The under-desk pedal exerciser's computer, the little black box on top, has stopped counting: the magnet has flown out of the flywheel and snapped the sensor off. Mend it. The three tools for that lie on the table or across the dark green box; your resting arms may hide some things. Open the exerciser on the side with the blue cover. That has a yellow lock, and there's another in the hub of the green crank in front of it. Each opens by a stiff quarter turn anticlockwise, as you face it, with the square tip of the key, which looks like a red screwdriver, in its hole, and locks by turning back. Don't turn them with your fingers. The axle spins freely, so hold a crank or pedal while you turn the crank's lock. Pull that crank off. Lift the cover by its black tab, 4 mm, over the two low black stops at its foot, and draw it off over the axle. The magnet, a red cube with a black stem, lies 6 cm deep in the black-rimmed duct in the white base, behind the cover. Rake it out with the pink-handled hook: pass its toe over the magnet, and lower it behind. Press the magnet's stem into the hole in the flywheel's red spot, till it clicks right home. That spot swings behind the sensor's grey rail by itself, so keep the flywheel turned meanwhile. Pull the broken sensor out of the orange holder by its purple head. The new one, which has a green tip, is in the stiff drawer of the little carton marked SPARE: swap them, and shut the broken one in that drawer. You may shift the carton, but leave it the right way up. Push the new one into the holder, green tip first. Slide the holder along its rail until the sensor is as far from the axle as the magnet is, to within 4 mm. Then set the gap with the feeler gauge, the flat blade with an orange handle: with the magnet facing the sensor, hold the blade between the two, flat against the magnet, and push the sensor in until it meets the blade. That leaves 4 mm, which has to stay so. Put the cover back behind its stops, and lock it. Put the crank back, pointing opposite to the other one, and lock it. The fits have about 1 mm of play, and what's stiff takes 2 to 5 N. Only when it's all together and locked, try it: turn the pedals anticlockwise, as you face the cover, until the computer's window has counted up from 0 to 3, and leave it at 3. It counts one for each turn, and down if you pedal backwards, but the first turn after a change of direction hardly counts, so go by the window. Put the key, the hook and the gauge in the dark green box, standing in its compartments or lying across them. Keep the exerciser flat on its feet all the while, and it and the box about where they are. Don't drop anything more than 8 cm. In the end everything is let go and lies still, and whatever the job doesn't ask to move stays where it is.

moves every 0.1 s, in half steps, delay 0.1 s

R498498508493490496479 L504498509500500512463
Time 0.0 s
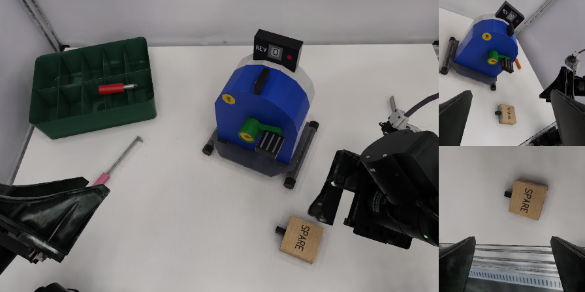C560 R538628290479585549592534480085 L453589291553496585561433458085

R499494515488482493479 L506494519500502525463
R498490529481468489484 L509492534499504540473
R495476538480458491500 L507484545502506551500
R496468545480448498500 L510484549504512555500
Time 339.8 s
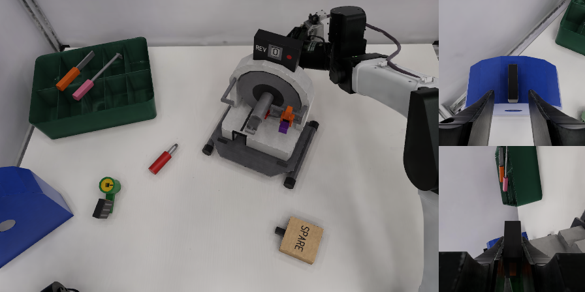C560 R511637383413526542523597489016 L388613296439532573576498564036

hold
L499508506503502504500
L494512511508502507500
L490518515512500511500
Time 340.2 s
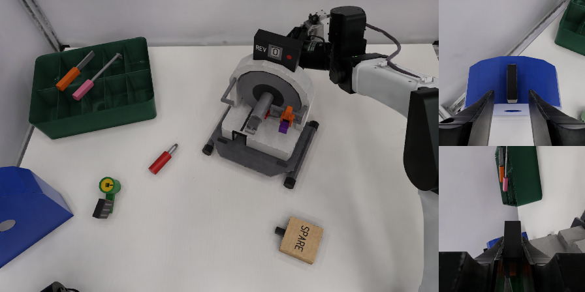C560 R511637383413526542523597489016 L388614296440531573577498564036

L486516517514500512500
L485508519517502514500
L484502521518500517500
L484500521518502517500
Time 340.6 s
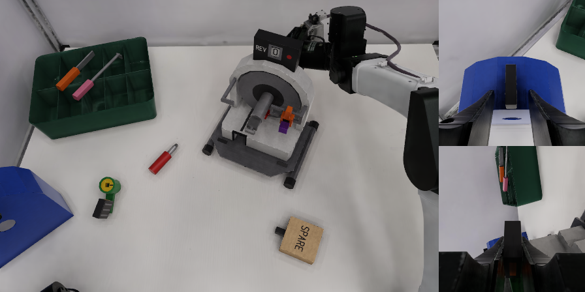C560 R511637383413526542523597489016 L386619299438524575577498564036

L484498521518500517500
L485496519516502516500
L486498517516500516500
L491500513511502513500
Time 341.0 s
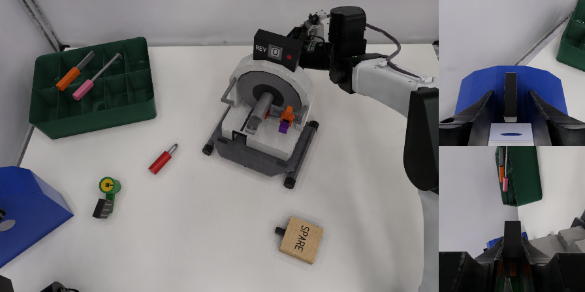C560 R511637383413526542523597489016 L384620301437513576577497564036

L493500508507500508500
L496500503
hold
L499502502
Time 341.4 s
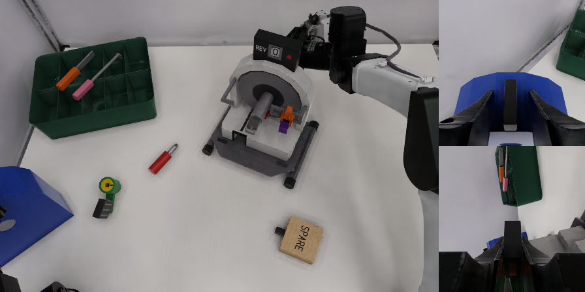C560 R511637383413526542523597489016 L384620302436509576577497564036

hold
hold
hold
L499502502499502502464
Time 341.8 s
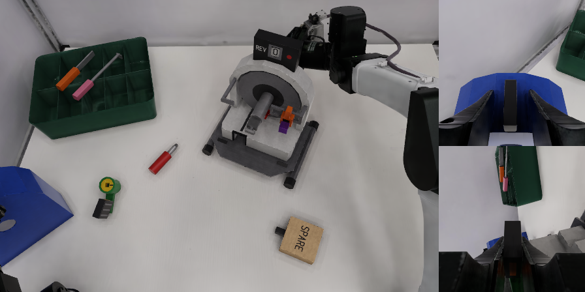C560 R511637383413526542523597489016 L383620302436509576577497564036

L499502502497502501464
L500502500497502501476
L500502500497502501490
L500502500498500499489
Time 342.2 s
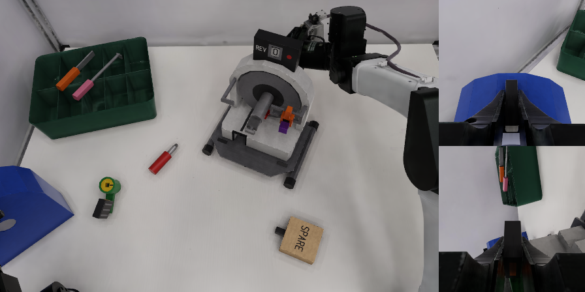C560 R511637383413526542523597489016 L383620302436508577577498564012

L500502500498500499489
L500470500
L500438500
L500402500
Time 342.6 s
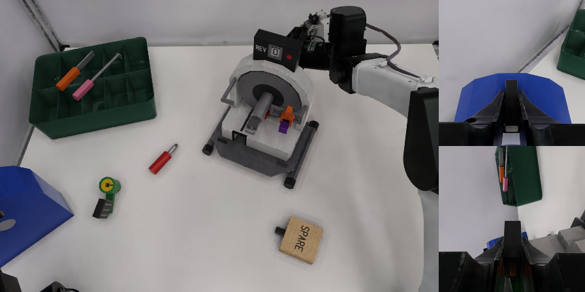C560 R511637383413526542523597489016 L383620303437511577577498564012

L501370498
L504352497510500508490
L505354498510500508490
L524372522507510504490
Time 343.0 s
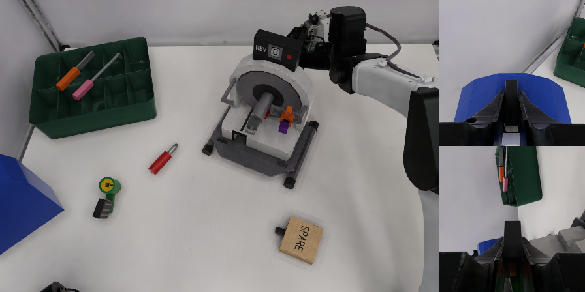C560 R511637383413526542523597489016 L383603303437511577577498563012

L539386546504520502490
L553416561504526502490
L558442561506526501490
L552458551508520502490
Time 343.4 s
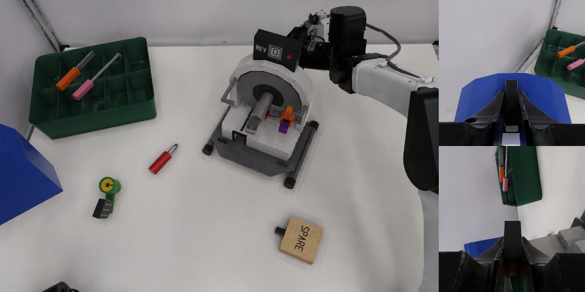C560 R511637383413526542523597489016 L391592313451514586587500550012

L555456546511518501490
L557446545515518501490
L561436547518518501490
L568430542522518501490
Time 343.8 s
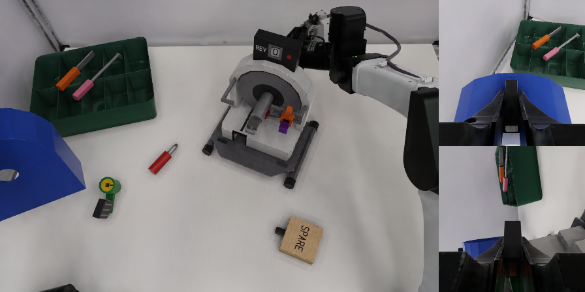C560 R511637383413526542523597489016 L402595322465519592593502535012

L570428538523518499490
L570426534524516497490
L573428529525516496490
L575428525524514493490
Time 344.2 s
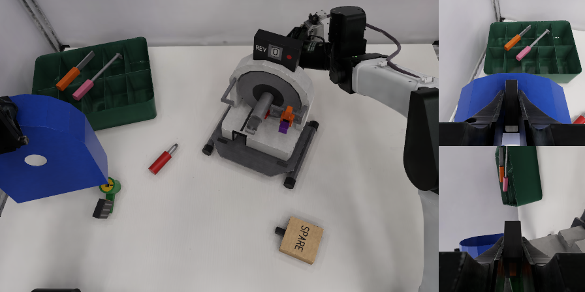C560 R511637383413526542523597489016 L415594328479519596598503521012

L579430523524514493490
L551432514524508490490
L551432512524506490490
L555436512523508487490
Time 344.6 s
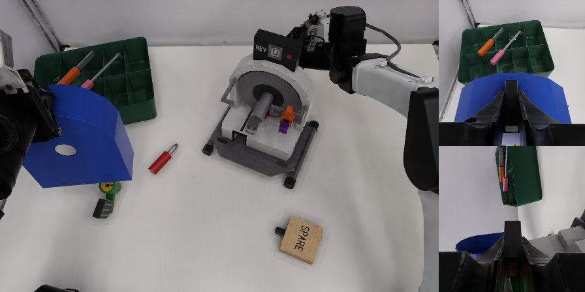C560 R511637383413526542523597489016 L427594332490520597599504510012

L575436514525512488490
L564436512523512487490
L560438510523508487490
L561440506521508486490
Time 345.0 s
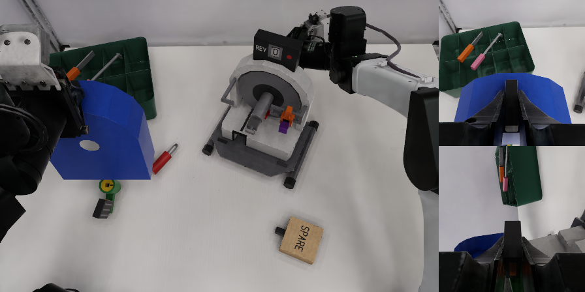C560 R511637383413526542523597489016 L439595334500520598600505499012

L578440504522512485490
L564440503520510484490
L560442499520508484490
L561442492519508483490
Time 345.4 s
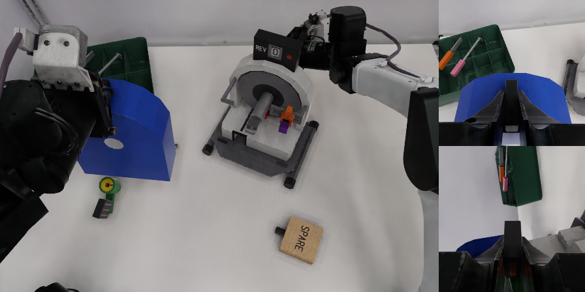C560 R511637383413526542523597489016 L451596335510519598599505489012

L577444488519512483490
L566446488517510482490
L561448485517508482490
L561448481515508481490
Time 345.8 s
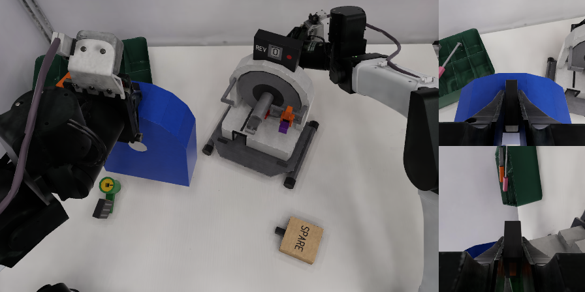C560 R511637383413526542523597489016 L463596332520518596598505479012

L573450476515510481490
L562454479513508480490
L558456477513506480490
L557456472513506480490
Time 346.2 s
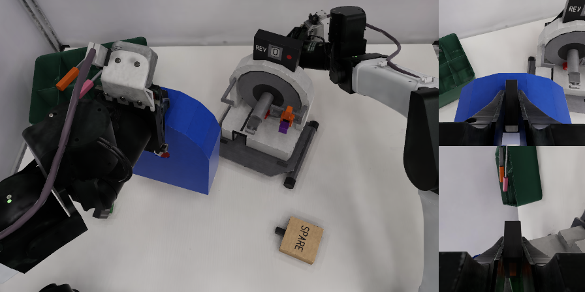C560 R511637383413526542523597489016 L474597328529517594595505470012

L568460464512508482490
L558462470511508481490
L554468468508508481490
L553470465508506481490
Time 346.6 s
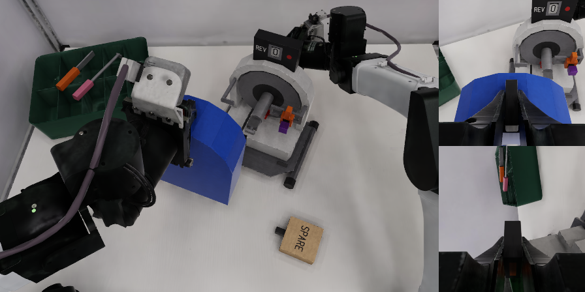C560 R511637383413526542523597489016 L485597323537515592592505462012

L562472457508508481490
L551474464505508482490
L546482491505504482490
L535486515505498482490
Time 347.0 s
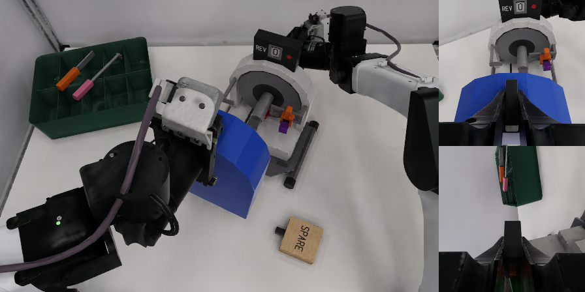C560 R511637383413526542523597489016 L494598317544514588589505454012

L539490524505498482490
L532488520505500482490
L521480520506500481490
L514472521506498481490
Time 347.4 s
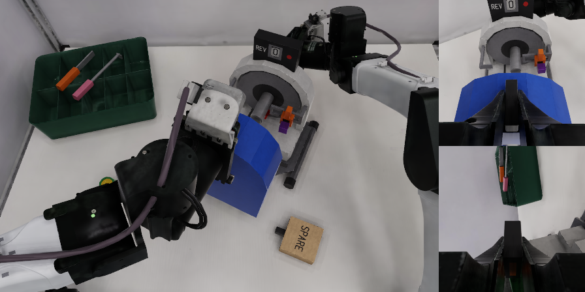C560 R511637383413526542523597489016 L499602320545515588589505454012

L513472523506498481490
L512474520504498484490
L511472517504500484490
L509468516507500483490
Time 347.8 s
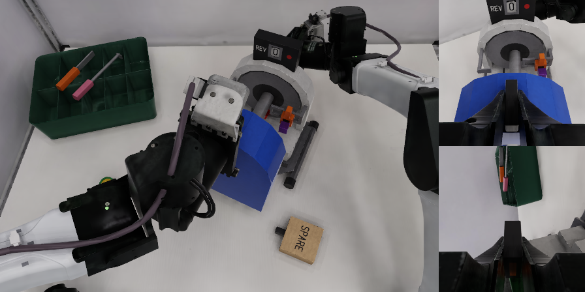C560 R511637383413526542523597489016 L500604323544515589589504455012

L511466517507500483490
L512466516507500483490
L508466511506500485490
L506462506506498485490
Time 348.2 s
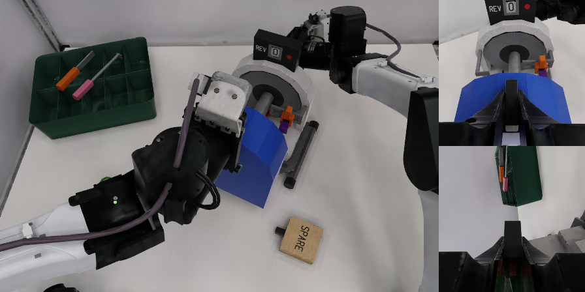C560 R511637383413526542523597489016 L502606325544515589589504455012

L503458504507498483490
L503456504507498483490
L504458502507498483490
L501458503506498485490
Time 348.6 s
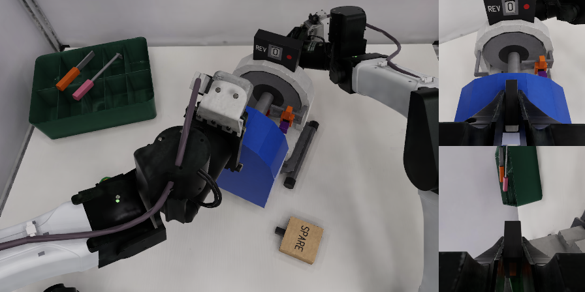C560 R511637383413526542523597489016 L502605326544514589589503455012

L502462501506498485490
L502466501504498489490
L500470500503500490490
L500476500502500492490
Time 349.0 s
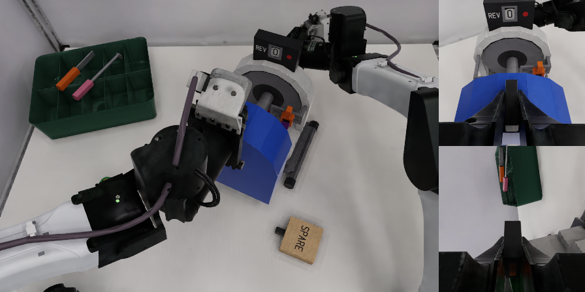C560 R511637383413526542523597489016 L503603326545511589589501455012

L498482499
L496490498
L496492498
L498494499
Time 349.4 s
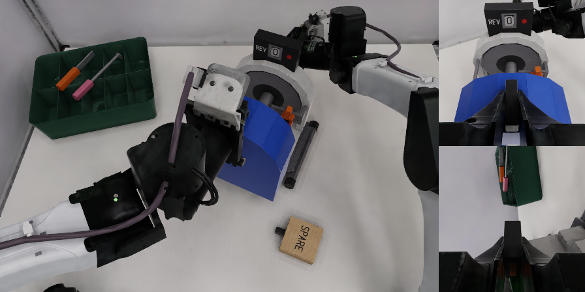C560 R511637383413526542523597489016 L503601326545509589589499455012

hold
hold
L498508499
L498508499
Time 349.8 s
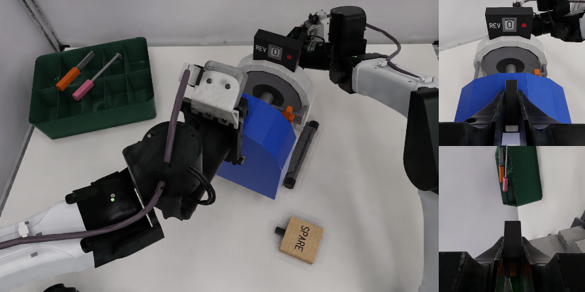C560 R511637383413526542523597489016 L502600326545508589589498455012

L498508499
L498508499
L498508499
L500508500
L500508500
L500506500
L500506500
L506510515
L512516527502500501490
L512514527
L519516531
L526510528504502500490
L525504530506502497490
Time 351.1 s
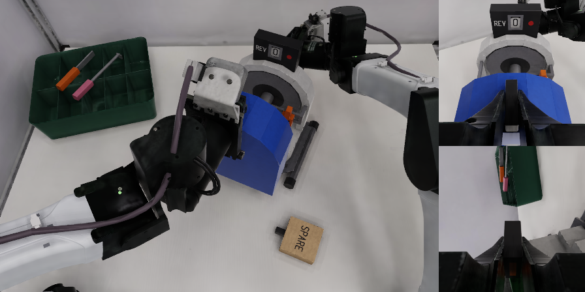C560 R511637383413526542523597489016 L502603330543510590590499457012

L523498524506502497490
L520492522506502497490
L519488520506504497490
L520488522508504498490
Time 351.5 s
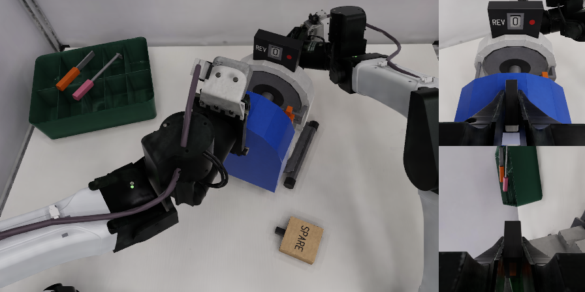C560 R511637383413526542523597489016 L504605332543510590590498457012

L521490525508502498490
L523492524508502498490
L521490520508502498490
L516486516508504498490
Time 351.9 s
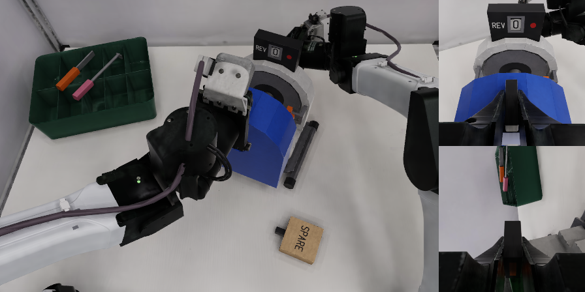C560 R511637383413526542523597489016 L505606335543509590590498457012

L514482512508502498490
L513482509506502497490
L514486508505502498490
L512486507505502498490
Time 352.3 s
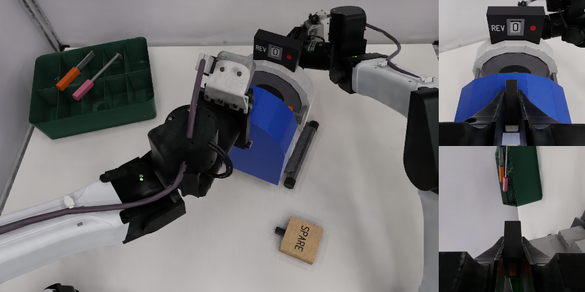C560 R511637383413526542523597489016 L505605336543508590590498457012

L511490506
L507494504
L504496502
hold
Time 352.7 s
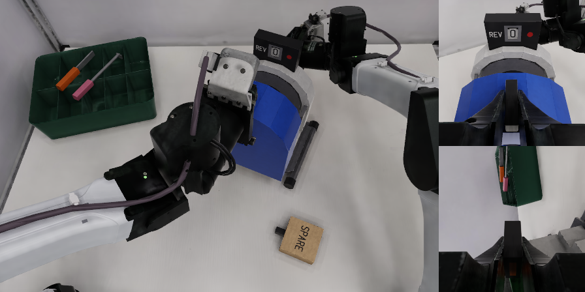C560 R511637383413526542523597489016 L507604336544506590590498456012

hold
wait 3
L501506503
L503510506
L506512510
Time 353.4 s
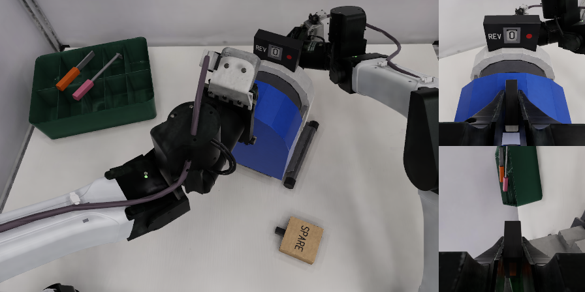C560 R511637383413526542523597489016 L507604337544505590590499456012

L507514513501500498490
L506512515
L507508515
L506506510
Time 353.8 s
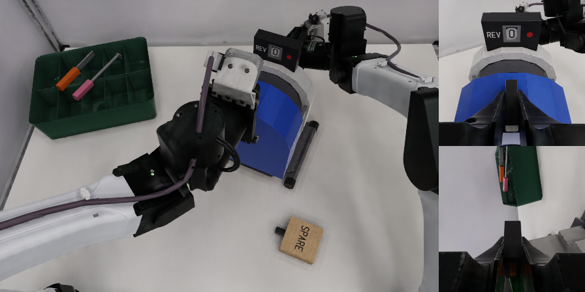C560 R511637383413526542523597489016 L508606339544505590590498456012

L503504506
L504500502
L501498503
hold
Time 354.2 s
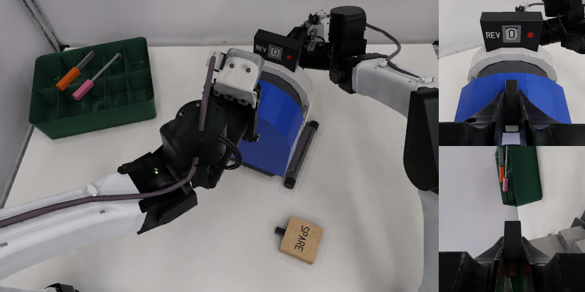C560 R511637383413526542523597489016 L509607339544505590590498456012

L501500503
L503502504
L503502504
L503502504
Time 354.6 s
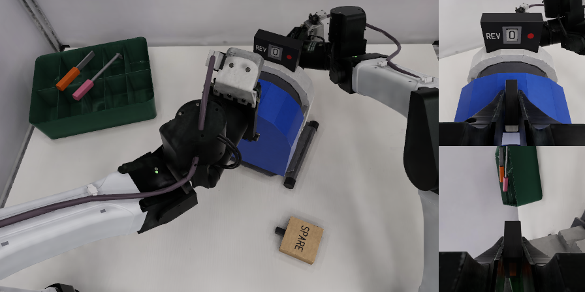C560 R511637383413526542523597489016 L509607340544505590590498456012

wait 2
L501498503
hold
L503500504
hold
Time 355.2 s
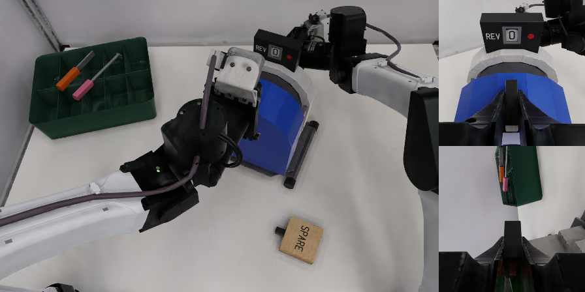C560 R511637383413526542523597489016 L509607340544505590590498456012

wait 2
L502500501
hold
L501502503
L501502503
hold
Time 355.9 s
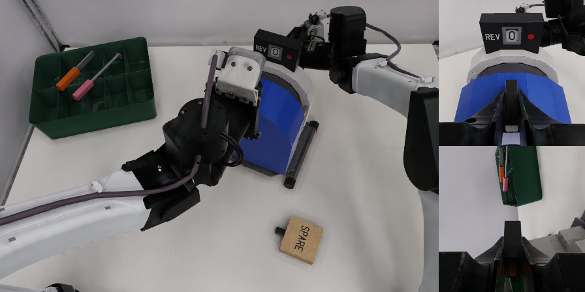C560 R511637383413526542523597489016 L509607341544505590590498456012

L502502501
L505502507
L507500513
L507500513
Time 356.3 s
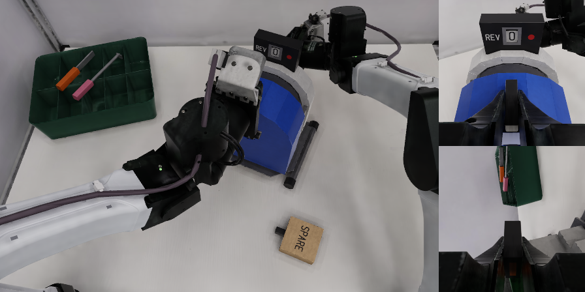C560 R511637383413526542523597489016 L510607342544505590590498456012

L507500513
L508498511
L506500510
L507500513
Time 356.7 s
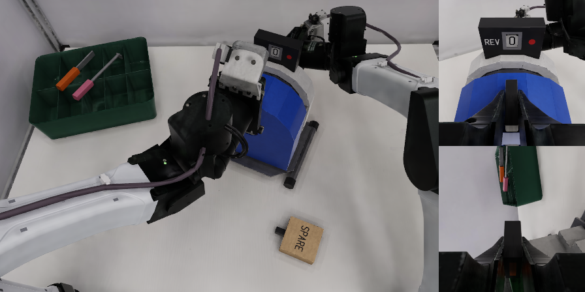C560 R511637383413526542523597489016 L511607344544505590590498456012

L507498513
L508498511
L507500513
L508500511
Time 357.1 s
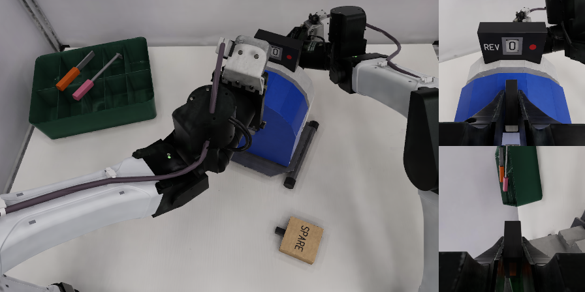C560 R511637383413526542523597489016 L512607346544505590590498456012

L508500511
L507500513
L508500514
L508500511
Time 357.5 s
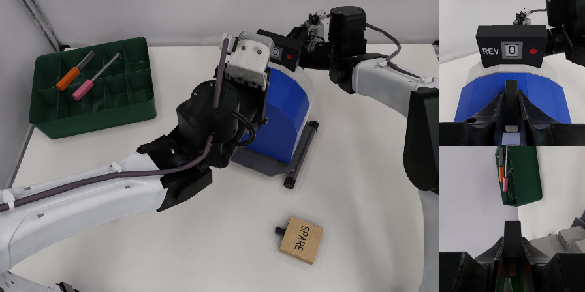C560 R511637383413526542523597489016 L513607348544505590590498456012

L508500511
L507498513
L506498515
L503498511
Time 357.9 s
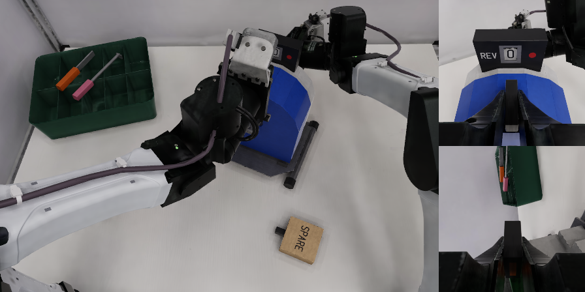C560 R511637383413526542523597489016 L514608350544505590590499456012

L502498505
L500500500500500500490
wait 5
L498500499501500498490
hold
hold
L497500501504500497490
L496498500
hold
hold
hold
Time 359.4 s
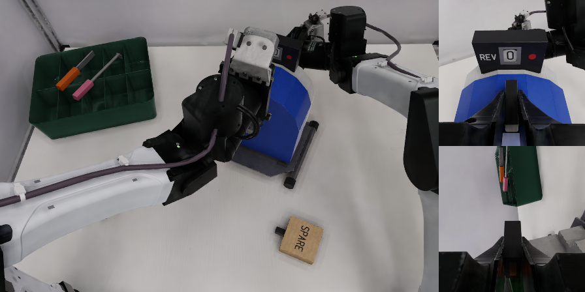C560 R511637383413526542523597489016 L514608350544505590590499456012

hold
hold
L498504499
L498508499
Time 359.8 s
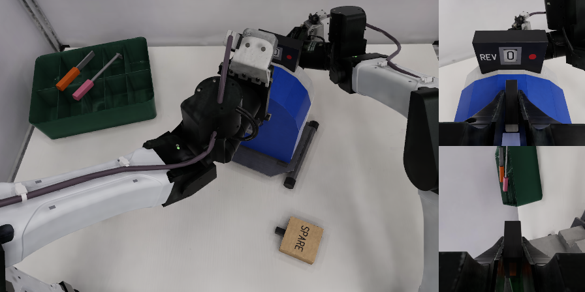C560 R511637383413526542523597489016 L514608350544503590590499456012

L498514499
L500518500
L500516500
L500516500
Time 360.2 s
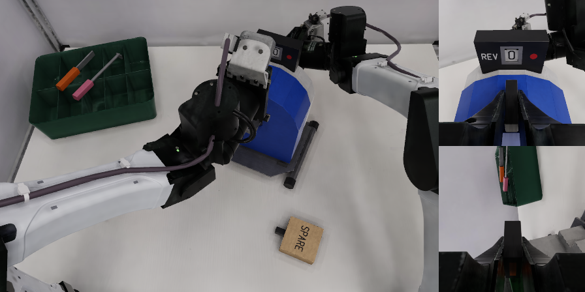C560 R511637383413526542523597489016 L513608350544502590590498456012

L502516501
L502516501
L502516501
L503516499
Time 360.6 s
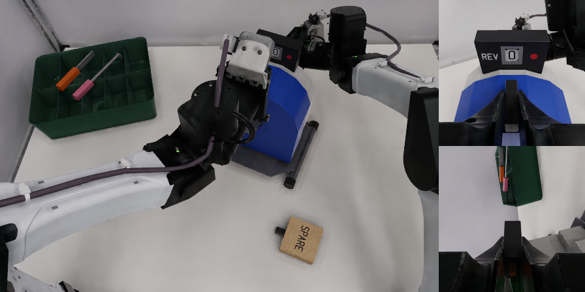C560 R511637383413526542523597489016 L513608350544501590590498456012

L503514499497500501525
L503514499496500503525
L501514498496500503523
L499526497493500508500
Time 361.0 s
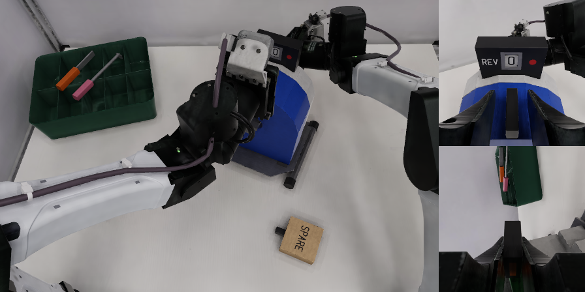C560 R511637383413526542523597489016 L514606350544498590589496456036

L499530497492500510500
L499530497492500510500
L499528497492500510500
R501494498500500500514 L497520494488500509500
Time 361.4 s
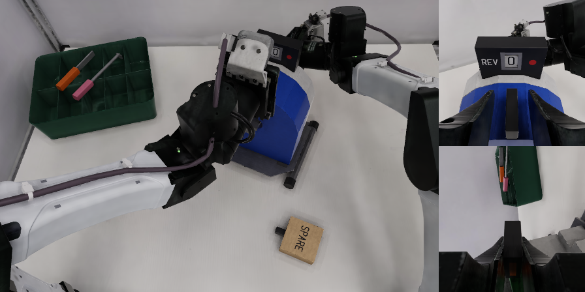C560 R511637383413526542523597489016 L514607350544499590590497456036

R503488499 L494506490485500510500
R503488499 L493492487484500509500
R504488497500500500490 L492478482482500508500
R504488497500500500489 L489472478479500509500
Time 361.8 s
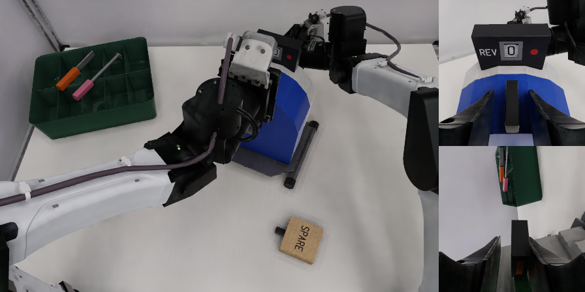C560 R511637383413526542524597490027 L514610350544508589590499456036

R504486497497500501492 L488468475479500509500
R504486497 L488462475480500507500
R504484497 L489456474481500506500
R504484497 L485448469482502504525
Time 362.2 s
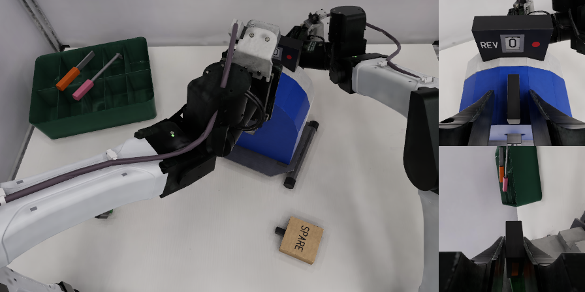C560 R511637383413526542524597490019 L512609348543521588590500456036

R504484497 L482440463481504501525
R504482497 L464434449481508497518
R504482497 L447428439482510490500
R504482497 L437430436482512488500
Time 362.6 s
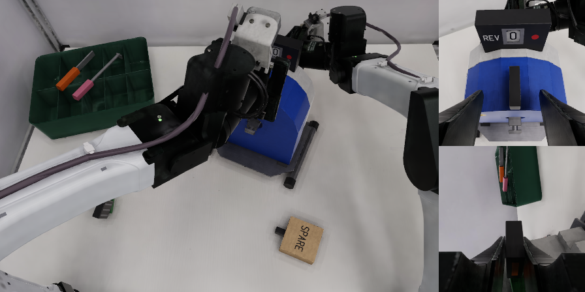C560 R511637383413526542524597490019 L509606343544531584589498454060

R504482497 L421448448483506489500
R504484497 L415476460481502494500
R501490498 L411504467479500500500
L433518472481500501500
